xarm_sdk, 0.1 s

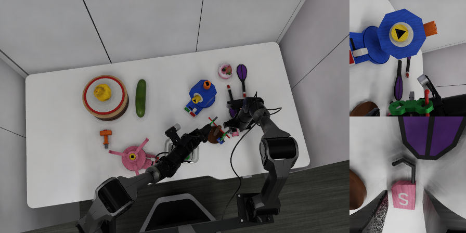R 317 -294 18, -18 14 -97, 6 -99 -15, 37. L 310 -138 137, 61 -71 -34, -5 -46 89, 74. Camera 65 2 1257, 27 -3 -96, -13 -99 0
right.set_servo_cartesian([317.0, -294.5, 17.8, -171.2, 9.9, 5.1])
right.set_gripper_position(318)
left.set_servo_cartesian([309.7, -138.0, 137.2, 110.9, -18.6, 33.6])
left.set_gripper_position(631)

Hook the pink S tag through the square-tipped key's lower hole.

right.set_servo_cartesian([316.9, -294.5, 17.4, -171.2, 9.8, 5.0])
right.set_gripper_position(315)
left.set_servo_cartesian([309.8, -138.0, 137.2, 110.9, -18.5, 33.7])
left.set_gripper_position(639)
